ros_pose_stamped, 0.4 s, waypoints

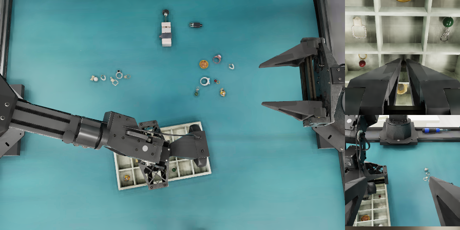R 4 -181 273, 1 100 -9, 100 -1 0, 64. L -104 39 23, 0 3 -100, -99 -15 -1, 4. Camera -152 -8 794, 20 0 -98, -2 -100 0
right_pose: {position: {x: 0.0043, y: -0.1806, z: 0.2733}, orientation: {x: -0.525, y: -0.519, z: -0.479, w: 0.475}}
right_gripper: {position: 0.0638}
left_pose: {position: {x: -0.1045, y: 0.0387, z: 0.0230}, orientation: {x: -0.759, y: 0.650, z: 0.008, w: 0.012}}
left_gripper: {position: 0.0043}

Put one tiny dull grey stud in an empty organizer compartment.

right_pose: {position: {x: 0.0043, y: -0.1806, z: 0.2734}, orientation: {x: -0.524, y: -0.519, z: -0.480, w: 0.475}}
left_pose: {position: {x: -0.1044, y: 0.0365, z: 0.0241}, orientation: {x: -0.758, y: 0.653, z: 0.006, w: 0.006}}
left_gripper: {position: 0.0000}
